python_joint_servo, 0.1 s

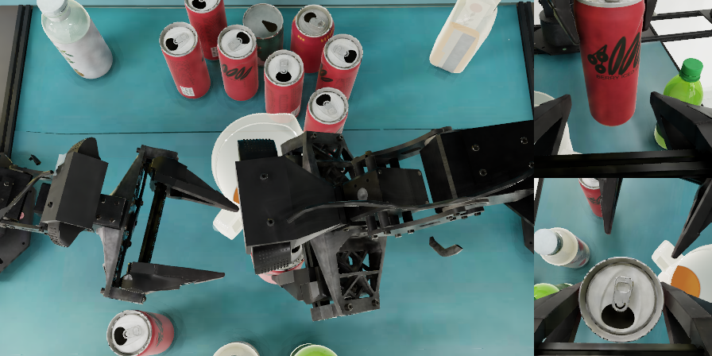R joints 11 0 -4 0 60 0, -84 2 308, -9 56 -82, 99 16 1, 55. L joints -10 -22 50 1 -16 -1, -74 58 274, -17 -96 -20, -99 17 1, 64. Camera -165 6 807, 28 1 -96, 0 -100 -1
right.servo_j([0.190, -0.005, -0.075, -0.004, 1.049, 0.004])
right.gripper.move(0.055)
left.servo_j([-0.179, -0.376, 0.864, 0.017, -0.287, -0.020])
left.gripper.move(0.064)

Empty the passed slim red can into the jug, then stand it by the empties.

right.servo_j([0.190, -0.012, -0.073, -0.004, 1.047, 0.004])
right.gripper.move(0.043)
left.gripper.move(0.065)
